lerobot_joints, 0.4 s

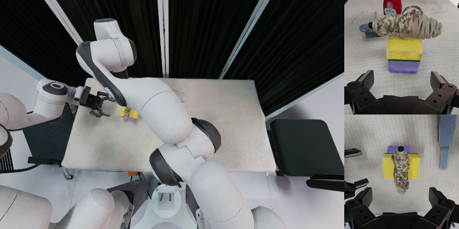R joints 39 59 -2 -37 15 81 -3, 530 249 210, -34 2 -94, -6 -100 0, 85. L joints 56 40 -29 -109 -29 108 96, 503 355 83, -5 -84 -55, -100 6 0, 85. Camera 189 -12 856, 36 1 -93, 7 -100 1
{"right_j1.pos": 39.1, "right_j2.pos": 59.2, "right_j3.pos": -1.6, "right_j4.pos": -37.3, "right_j5.pos": 14.8, "right_j6.pos": 81.4, "right_j7.pos": -3.1, "right_grip.pos": 100, "left_j1.pos": 56.2, "left_j2.pos": 39.9, "left_j3.pos": -28.5, "left_j4.pos": -109.2, "left_j5.pos": -29.4, "left_j6.pos": 108.1, "left_j7.pos": 95.8, "left_grip.pos": 100}

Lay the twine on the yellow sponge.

{"right_j1.pos": 40.0, "right_j2.pos": 59.8, "right_j3.pos": -4.4, "right_j4.pos": -36.1, "right_j5.pos": 17.1, "right_j6.pos": 80.7, "right_j7.pos": -3.6, "right_grip.pos": 100, "left_j1.pos": 56.4, "left_j2.pos": 39.7, "left_j3.pos": -28.4, "left_j4.pos": -108.8, "left_j5.pos": -29.3, "left_j6.pos": 107.4, "left_j7.pos": 95.7, "left_grip.pos": 100}
